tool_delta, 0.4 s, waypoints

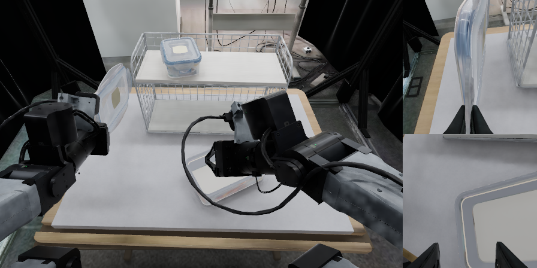R 37 423 299, -51 72 48, 86 40 32, 46. L -258 419 394, -8 43 90, 99 12 3, 5. Camera 565, 0 75 66, 100 0 0

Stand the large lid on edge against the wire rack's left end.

R500495508493505492499 L497546565511514510495
